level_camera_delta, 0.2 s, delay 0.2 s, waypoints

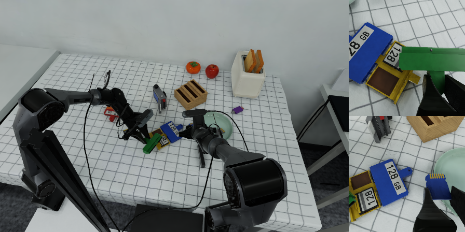R 86 679 471, -8 72 69, 99 -2 14, 31. L -117 712 439, 50 78 -37, -50 -9 -86, 20. Camera 766, 0 78 62, 100 -1 0

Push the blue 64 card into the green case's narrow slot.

R470494469495456499469 L500500500500499500480
